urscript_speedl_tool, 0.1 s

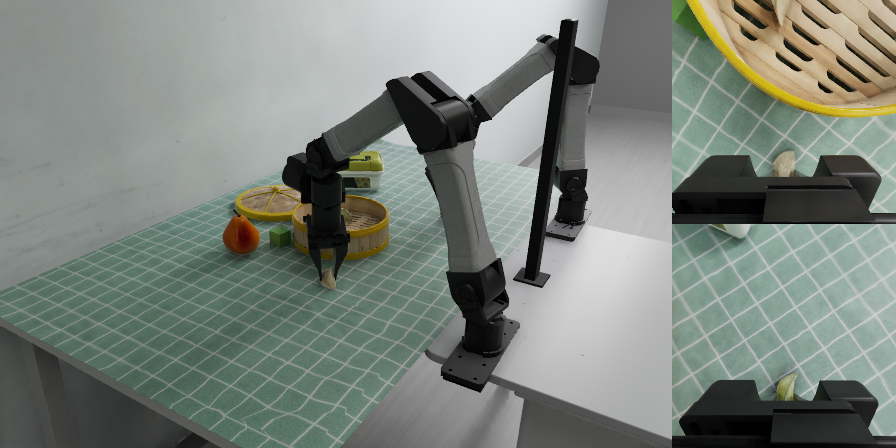R 275 578 1363, -16 92 36, 92 0 40, 20. L -17 575 1046, -2 99 14, 100 1 10, 22. Camera 594, 0 41 91, 100 0 0

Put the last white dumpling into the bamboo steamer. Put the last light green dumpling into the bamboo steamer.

speedl(in_tool([0.015, -0.007, -0.034, 0.11, 0.03, -0.06]), a=5) # right
rq_move(255) # right
speedl(in_tool([0.000, 0.000, 0.000, 0.02, -0.02, -0.01]), a=5) # left
rq_move(255) # left
